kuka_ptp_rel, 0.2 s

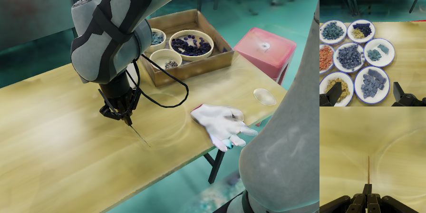R joints -8 13 25 -138 -8 134 14, 406 -180 74, -24 -7 -97, 15 -99 4, 2. L joints 4 -65 6 -162 1 125 8, 348 361 404, 48 -1 -87, -1 -100 1, 88. Camera -43 -1 702, 54 -35 -76, -54 -84 1

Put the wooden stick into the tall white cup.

R: PTP_REL {A1 -0.45, A2 0.05, A3 0.33, A4 0.15, A5 0.20, A6 -0.28, A7 -0.34}
R: GRIP(0.0)
